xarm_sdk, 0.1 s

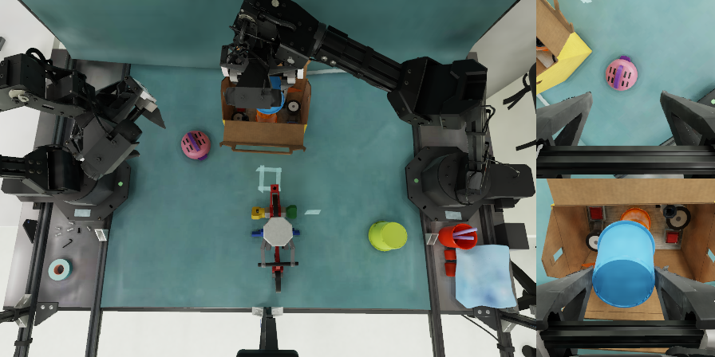R 174 2 231, 1 -9 -100, 8 99 -8, 57. L 37 228 274, -1 -30 -95, -68 70 -22, 66. Camera -152 -1 784, 21 0 -98, 0 -100 0
right.set_servo_cartesian([173.9, 2.4, 231.1, -175.2, 1.1, 175.3])
right.set_gripper_position(723)
left.set_servo_cartesian([37.1, 228.4, 274.3, -167.2, -12.0, -138.8])
left.set_gripper_position(846)

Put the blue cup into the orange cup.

right.set_servo_cartesian([179.8, 5.2, 239.1, -176.7, 1.5, 175.4])
right.set_gripper_position(209)
left.set_servo_cartesian([37.1, 228.3, 274.4, -167.2, -12.0, -138.7])
left.set_gripper_position(850)
